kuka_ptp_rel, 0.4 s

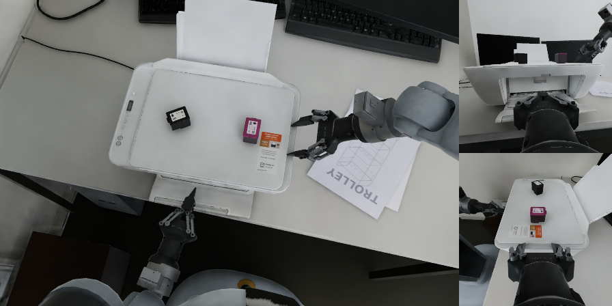R joints 39 53 -104 96 69 -2 -34, 444 -13 162, -3 68 -73, 100 5 1, 70. L joints 123 -70 -19 -111 -4 -32 -16, 297 188 81, 99 -12 -7, -12 -99 0, 0. Camera 86 53 994, 33 8 -94, 22 -98 0

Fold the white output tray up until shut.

R: GRIP(67.7)
L: PTP_REL {A1 6.11, A2 -0.44, A3 -0.15, A4 -0.50, A5 1.29, A6 -1.11, A7 -1.60}
